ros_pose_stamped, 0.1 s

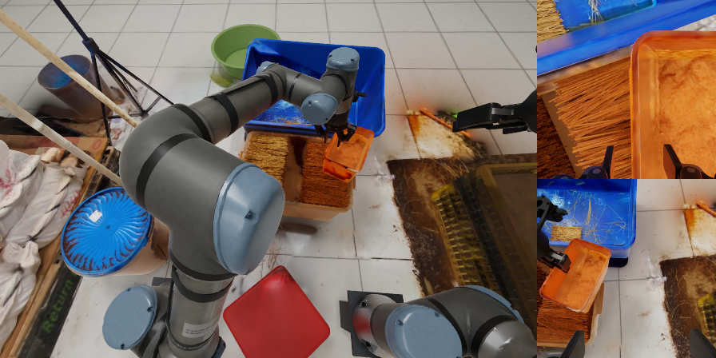R 372 -380 671, 47 -3 -88, -3 -100 2, 87. L 562 -187 357, -6 -14 -99, -40 -91 15, 46. Camera 71 -3 1015, 44 5 -89, 6 -100 -3
right_pose: {position: {x: 0.3721, y: -0.3796, z: 0.6707}, orientation: {x: 0.970, y: -0.013, z: 0.242, w: 0.011}}
right_gripper: {position: 0.0873}
left_pose: {position: {x: 0.5617, y: -0.1870, z: 0.3567}, orientation: {x: 0.976, y: -0.204, z: -0.013, w: 0.076}}
left_gripper: {position: 0.0456}

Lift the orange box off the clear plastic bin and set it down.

left_pose: {position: {x: 0.5616, y: -0.1870, z: 0.3566}, orientation: {x: 0.976, y: -0.204, z: -0.013, w: 0.075}}
left_gripper: {position: 0.0052}
